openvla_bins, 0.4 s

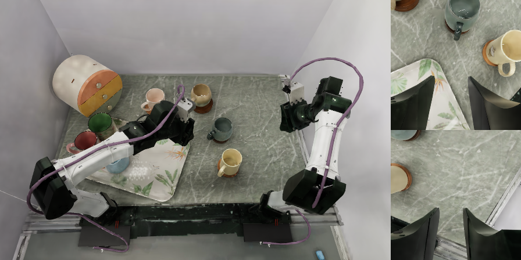R 337 -22 857, -30 -1 95, 88 -38 28, 32. L -31 7 859, 59 -17 79, 74 51 -44, 45. Camera 958, 4 -51 -86

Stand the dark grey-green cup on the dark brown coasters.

128 128 128 128 128 128 89 95 138 113 137 127 126 138
